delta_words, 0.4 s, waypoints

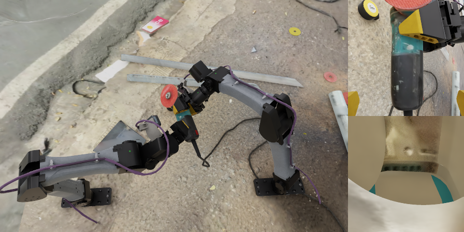R 21 791 420, -69 63 -37, 58 78 24, 61. L -8 728 306, 41 54 74, 64 -75 19, 93. Camera 945, -1 89 46, 100 1 0

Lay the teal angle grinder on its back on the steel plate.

R left 2 up 7 near 3 tipnear 1 ccw 1 tipleft 1 close 41 L right 26 down 34 away 44 cw 3 tipright 5
